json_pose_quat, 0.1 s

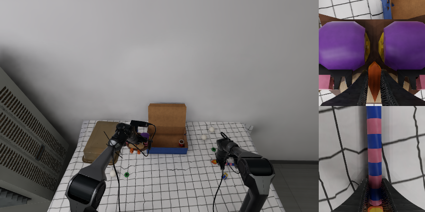R 324 -331 14, -3 -17 -98, -99 14 0, 14. L 369 182 181, 30 -7 -95, -14 -99 3, 14. Camera -67 48 936, 69 1 -73, 1 -100 0
{"right": {"position": [0.324, -0.331, 0.014], "rotation": [0.068, 0.653, -0.752, 0.056], "gripper": 0.014}, "left": {"position": [0.369, 0.182, 0.181], "rotation": [0.027, 0.985, -0.066, 0.154], "gripper": 0.014}}

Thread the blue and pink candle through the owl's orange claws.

{"right": {"rotation": [0.067, 0.653, -0.752, 0.056], "gripper": 0.000}, "left": {"position": [0.361, 0.152, 0.200], "rotation": [0.036, 0.978, -0.076, 0.188], "gripper": 0.000}}
